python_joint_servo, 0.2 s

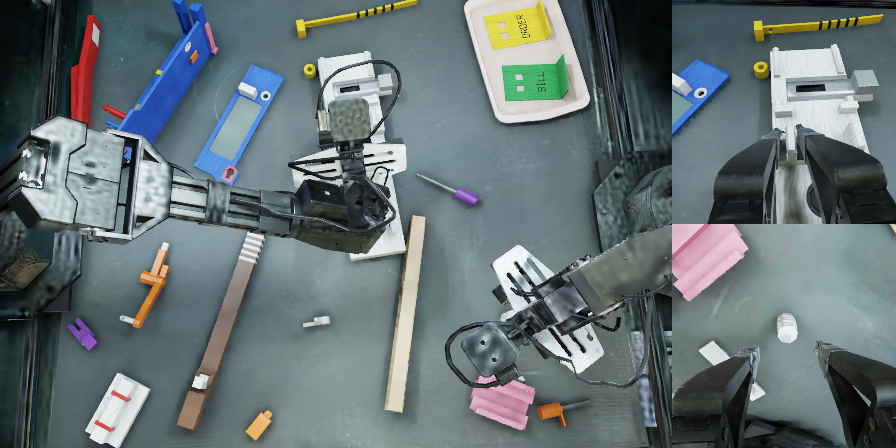R joints 28 -10 41 1 54 -4, -134 -227 79, -5 6 -100, 85 52 -1, 41. L joints -4 42 -9 59 81 -124, 153 -6 54, 86 10 -50, 11 -99 0, 8. Camera -199 8 874, 24 0 -97, -4 -100 -1
right.servo_j([0.490, -0.177, 0.708, 0.023, 0.945, -0.062])
right.gripper.move(0.041)
left.servo_j([-0.066, 0.728, -0.164, 1.032, 1.420, -2.158])
left.gripper.move(0.008)

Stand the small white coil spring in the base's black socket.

right.servo_j([0.488, -0.163, 0.725, 0.016, 0.940, -0.060])
right.gripper.move(0.042)
left.gripper.move(0.000)
